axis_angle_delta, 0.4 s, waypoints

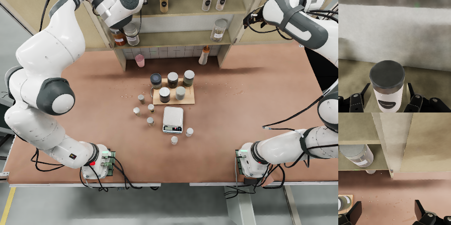R 626 -434 475, 36 1 -93, 3 -100 0, 84. L 752 212 531, 82 14 -55, 16 -99 0, 62. Camera -92 24 1048, 36 1 -93, -1 -100 -1

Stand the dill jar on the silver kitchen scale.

right position: 0.0 0.0 0.0; rotation: 0.46 0.88 -0.08 0.1; gripper: 8.5
left position: -15.6 -2.4 -0.8; rotation: -0.05 0.52 -0.85 11.7; gripper: 6.5
